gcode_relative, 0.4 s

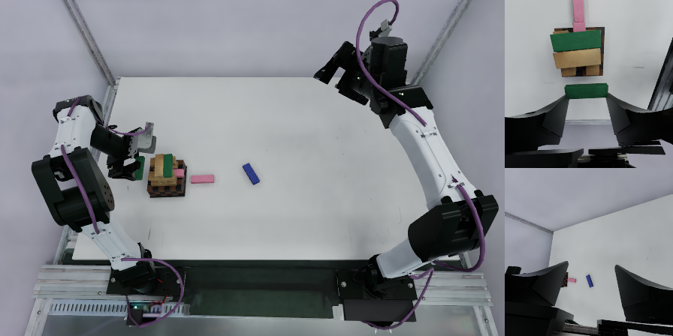R 444 -175 327, 84 29 -46, 0 -85 -53, 92. L 299 364 126, 2 -50 -87, -100 -7 1, 74. Camera -157 15 945, 49 1 -87, 2 -100 -1

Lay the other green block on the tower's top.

T2 G91 G1 X10.5 Y-15.8 Z-0.1 A-0.4 B-0.6 C1.3 S59.6
